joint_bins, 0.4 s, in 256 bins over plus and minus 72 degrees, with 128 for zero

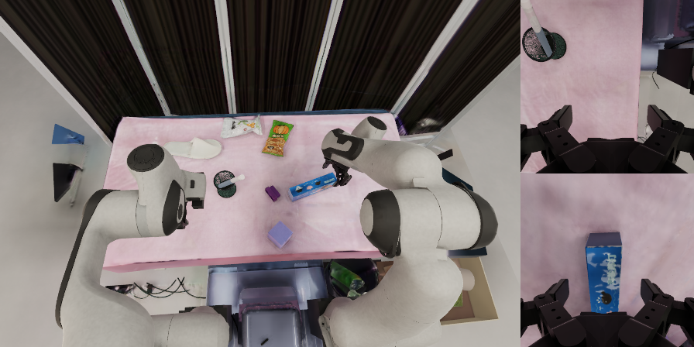R joints 1 19 -7 -126 23 136 3, 526 -274 87, -9 25 -96, -95 -30 1, 82. L joints 1 -41 -1 -153 1 114 45, 336 252 321, 3 2 -100, -100 2 -3, 85. Camera 60 45 1087, 44 -3 -90, -6 -100 0

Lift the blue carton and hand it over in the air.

128 138 132 127 134 138 125 210 128 128 128 128 128 128 128 255
